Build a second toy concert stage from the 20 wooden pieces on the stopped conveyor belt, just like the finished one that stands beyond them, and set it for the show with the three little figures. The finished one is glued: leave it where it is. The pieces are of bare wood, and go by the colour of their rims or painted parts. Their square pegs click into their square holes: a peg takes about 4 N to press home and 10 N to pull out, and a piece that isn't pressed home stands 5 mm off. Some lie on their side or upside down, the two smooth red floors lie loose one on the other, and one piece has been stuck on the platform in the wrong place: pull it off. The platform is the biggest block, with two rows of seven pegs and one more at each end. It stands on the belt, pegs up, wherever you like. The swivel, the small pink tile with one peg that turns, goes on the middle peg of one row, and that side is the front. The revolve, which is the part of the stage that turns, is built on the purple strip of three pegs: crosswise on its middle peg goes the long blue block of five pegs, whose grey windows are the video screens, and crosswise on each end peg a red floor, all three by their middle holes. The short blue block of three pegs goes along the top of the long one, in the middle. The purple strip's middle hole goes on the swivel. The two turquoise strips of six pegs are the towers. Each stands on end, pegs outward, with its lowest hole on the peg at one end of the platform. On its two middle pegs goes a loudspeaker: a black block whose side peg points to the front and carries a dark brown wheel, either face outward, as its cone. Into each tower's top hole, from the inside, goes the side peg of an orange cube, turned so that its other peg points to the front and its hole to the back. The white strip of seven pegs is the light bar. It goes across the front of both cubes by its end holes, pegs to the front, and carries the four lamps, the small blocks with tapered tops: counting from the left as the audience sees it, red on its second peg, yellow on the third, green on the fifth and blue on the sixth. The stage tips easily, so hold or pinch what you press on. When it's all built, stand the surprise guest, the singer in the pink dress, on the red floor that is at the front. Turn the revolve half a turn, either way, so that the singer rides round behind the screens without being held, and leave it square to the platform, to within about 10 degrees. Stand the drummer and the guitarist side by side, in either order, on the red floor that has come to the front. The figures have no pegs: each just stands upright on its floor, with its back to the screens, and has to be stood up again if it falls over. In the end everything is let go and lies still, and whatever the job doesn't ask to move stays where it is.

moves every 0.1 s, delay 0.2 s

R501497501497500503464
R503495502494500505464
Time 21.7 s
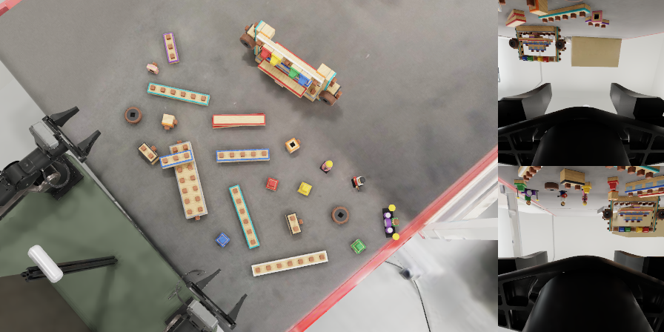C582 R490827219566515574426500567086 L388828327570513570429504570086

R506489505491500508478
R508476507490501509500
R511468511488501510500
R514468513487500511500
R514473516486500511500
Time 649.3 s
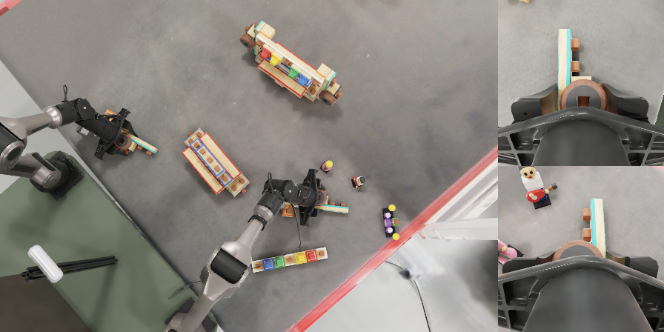C582 R553868279564577495490502401058 L407868318543587476453499412059

R490465499509507503490 L509478507508506496490
R484464499514511506490 L515482512513509494490
R480467500517513508490 L519486516517511492490
R476475501518515510490 L521489519520513491490
R474479502518515511490 L523489522522513491490
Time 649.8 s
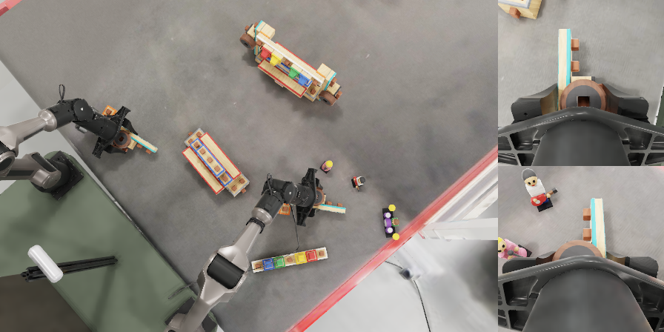C582 R549859279558581498482511402058 L409861319545587480445509417059

R473481504519515511490 L524488524523512491490
R473481507520515511490 L524487524524512491490
R473481510521515511490 L524485525525512492490
R474480512521514512490 L524484525525512492490
R474480515522514512490 L525482526525511492490
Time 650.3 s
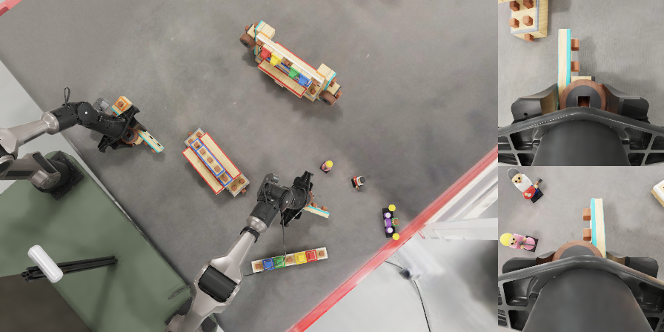C582 R538854278545589505460525412058 L416859323550587492431534436059

R474480516522514512490 L524481526526511492490
R474480518523514512490 L524480526527511493490
R474479519523515513490 L524480526527511494490
R475478520524515513490 L524478526528510494490
R475478521524515513490 L523477527529510494490
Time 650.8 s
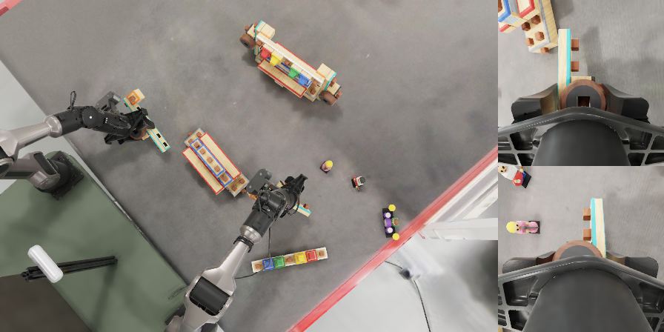C582 R527849281532593518441534427058 L423856327554584504423552462059

R472477524524514514490 L522477527529510494490
R469476527525514515490 L522476527530510494490
R466475530525514516490 L521476527531509495490
R464474532526513516490 L520476527531508496490
R464473533526513516490 L519478523529509498490
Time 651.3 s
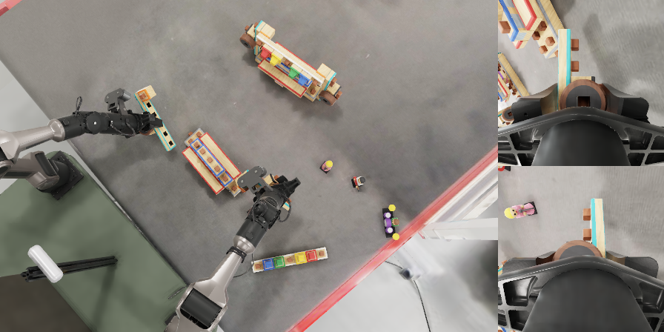C582 R517843285520592535423537447058 L429853330560578517421561494059

R465471533527513516490 L518480519528510499490
R473472530524512513490 L516480520526507499490
R481474526521510511490 L514479524524504498490
R486475524519510509490 L513477527524502497490
R489476523519510509490 L512475528524501497490
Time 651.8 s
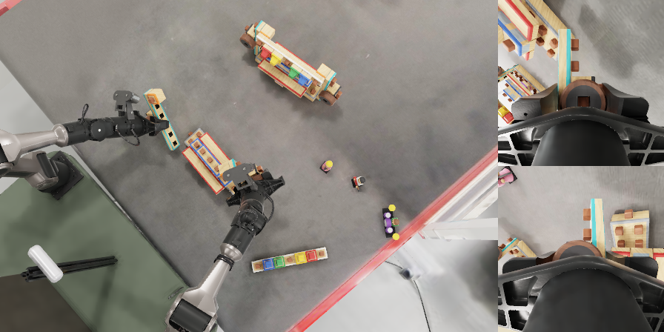C582 R503837292510584553413533464058 L433851331562574526421558521059

R488470525522511509490 L514473526527504498490
R488464527526512510490 L516472525530505498490
R494460527528514509490 L516471524533507500490
R500458525529517508490 L516470524533506501490
R510462518527520507490 L515471523533506503490
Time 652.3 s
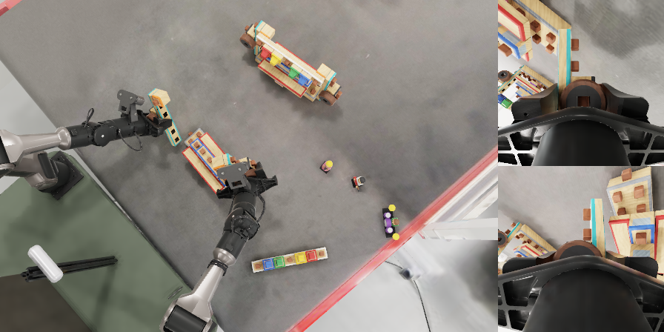C582 R498831298508573568407531478058 L436849333563569536423549541059

R518465510524524506490 L513471523533505503490
R525474500519527506490 L512471523533505504490
R528481493515528506490 L511470523534504504490
R529487487513529507490 L510471522533504504490
R527491483512528507490 L509472521532503504490
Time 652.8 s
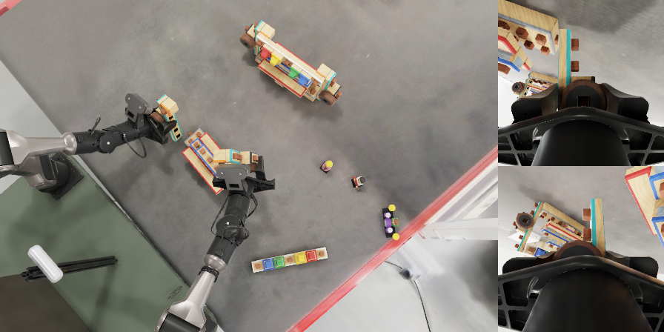C582 R502823300524554580405529509058 L439847334562563547427525564059

R523497478511527509490 L514478514526501501490
R520502475511527510490 L518483507522500499490
R515509474509525510490 L520484504517498497490
R512511474507523510490 L519481506514497494490
R510509478506520509490 L516478509513497493490
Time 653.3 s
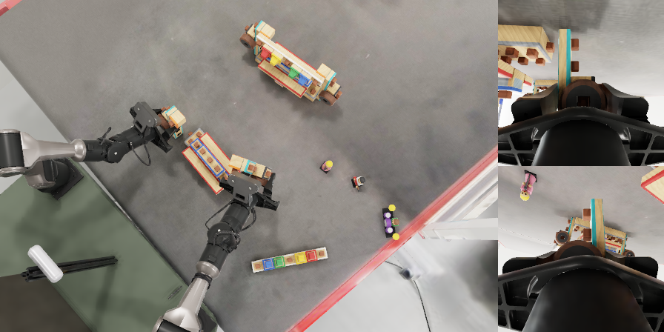C582 R509826290545552572411519542058 L442850332560559554432504573059

R508508482505517508490 L512476513512497493490
R506507485504514506490 L510475513511498493490
R505506487503512505490 L509475514511498494490
R505505489503510505490 L509475514511498494490
R505503492503509504490 L509475513511498494490
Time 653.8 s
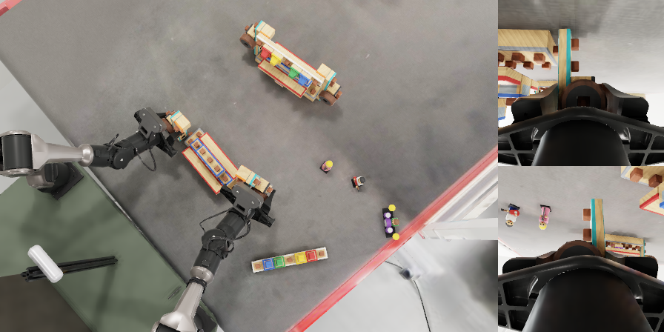C582 R509833282551556565418510556058 L444851331560558555430503572059

R505502493503509503490 L508475514511498494490
R505502494503509503490 L506476513510498495490
R505502494503508503490 L504480512509498495490
R504503494502508503490 L502485510507498497490
R504501496502507502490 L500490507504498497490
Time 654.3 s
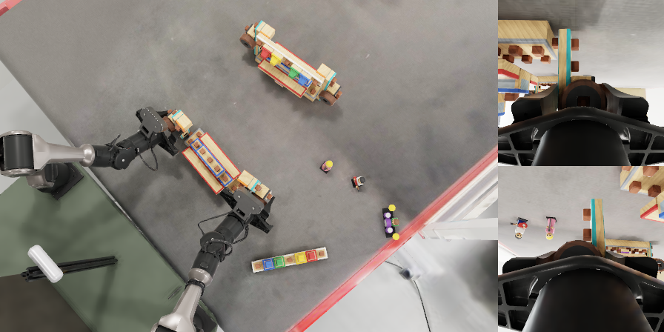C582 R509835279552559562421507561058 L446848333561553559430501572059

R505499497502506501490 L500494504
R506497499502505500490 L500496502
R506497500502504500490 L500498501
R506497500502504500490
R506497500502505500490
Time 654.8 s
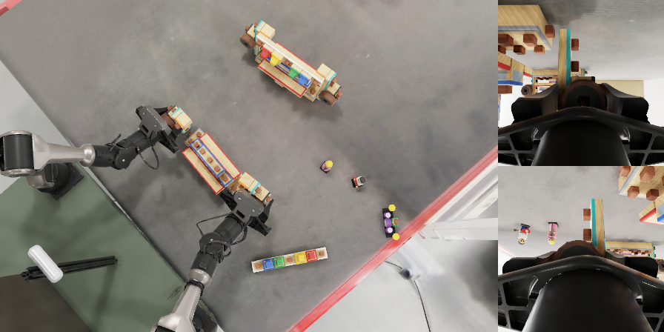C582 R509836277553559561422505563058 L447846334561550561430499571059

R505497500502504500490
R503498501502503500490
R501499502
R500499502
hold
hold
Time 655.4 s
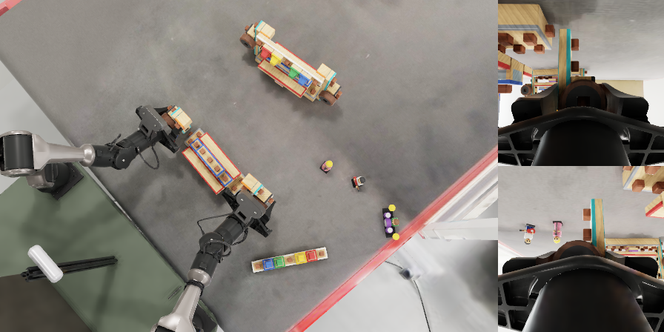C582 R510835277555558560425502567058 L447846334561550561429500571059

hold
hold
hold
R498513491498503503490 L500504499
R495523484498506505490 L500508499500501501490
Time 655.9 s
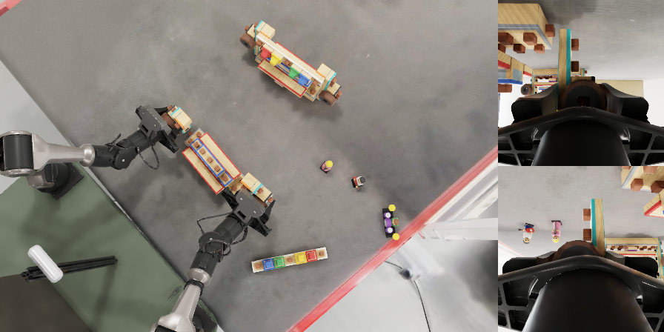C582 R510835277555558560425503566058 L447845334562549561429500571059

R494529480497508507490 L499511499
R495525483498507506490 L498513499
R494520492498504504490 L497512500
R492518498499503503490 L495511501500500503490
R491518500499503502490 L495511500500500503490
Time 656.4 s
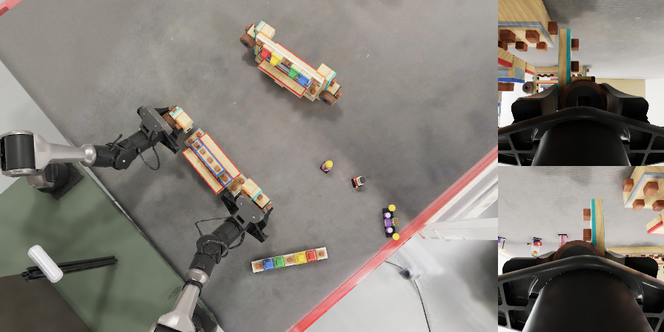C582 R508842272556562555430501571058 L448845334563548561430501572059

R492516500 L495511500500500503490
R495512498 L495511500500499503490
R497509499 L496508500
R498508499 L497504501
R497508500 L498502500
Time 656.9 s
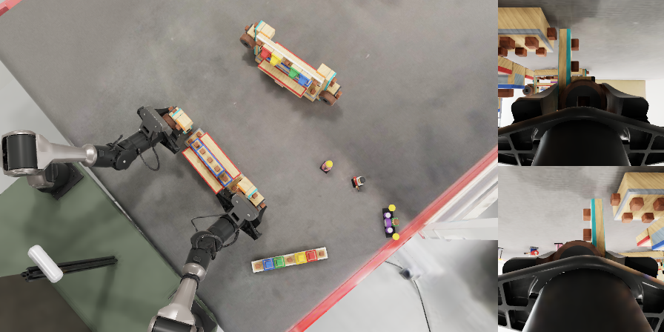C582 R504847274555563554431499572058 L447848334562549561430500572059

R497507501 L499502500
R498506501
R499503500
hold
R502499499
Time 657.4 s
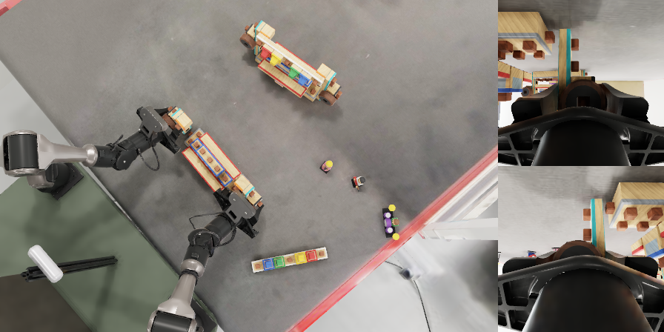C582 R502850275555565553430500572058 L447848334562549561430500571059

R503499498
R503500498
R502500498
R502500498
hold
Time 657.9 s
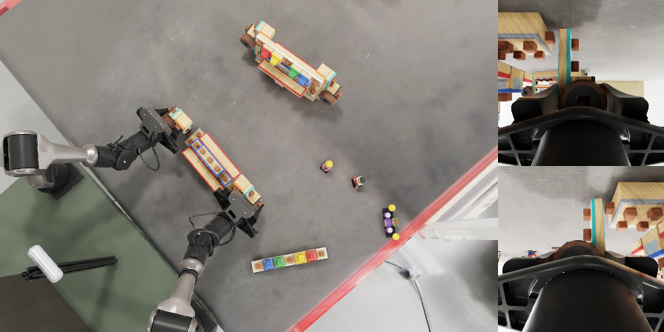C582 R503849275556564553431500573058 L447848334562549561430499571059

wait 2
R500503499 L499502498
R500506498501500499490 L498505497
R499508499 L499506496
R498508499 L501506497
R497506501 L503504497
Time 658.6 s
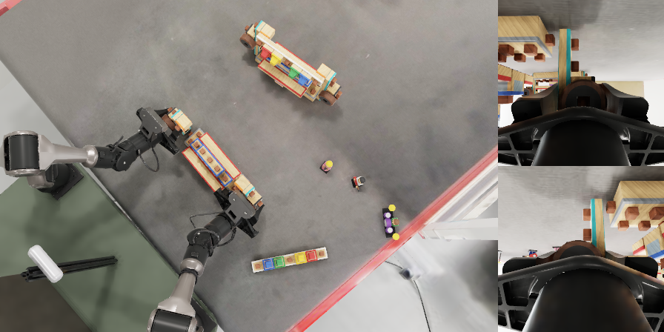C582 R503850275556563553431500573058 L446850334561550562430499571059

R497505501 L504502497
R498503501 L504500497
R498501501 L504499498
R498501501 L504499497
R498501502 L504499497
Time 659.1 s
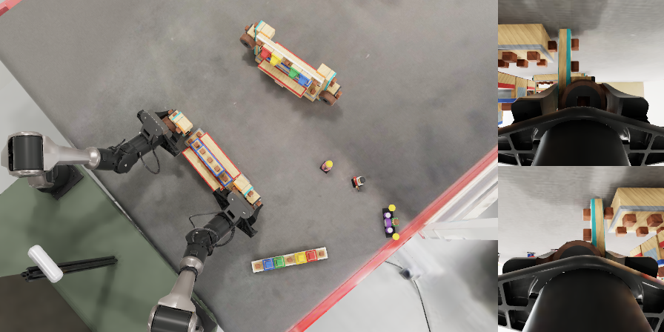C582 R502852276556563554431500572058 L446851333561549562430498571059

R498501502 L505499496
R497501502 L506499496
R497501502 L506499495
R496501503 L507499495
R497501504 L507499496
